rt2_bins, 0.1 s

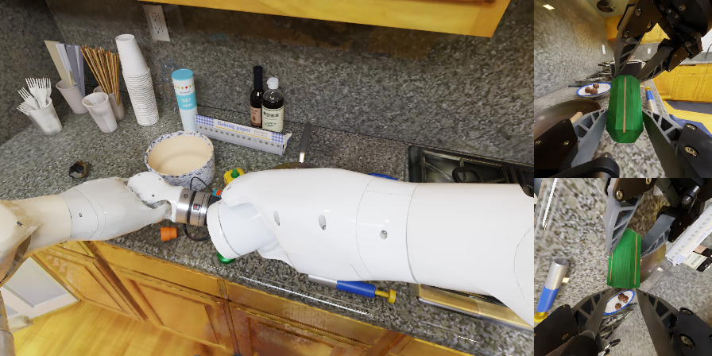R 490 3 136, 63 -15 -76, 73 46 51, 36. L 492 50 89, 10 -97 -20, -99 -9 -7, 46. Camera 87 -15 668, 68 15 -72, 21 -98 0

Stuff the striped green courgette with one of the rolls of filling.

0 128 128 128 128 128 128 136 128 128 128 128 128 128 252
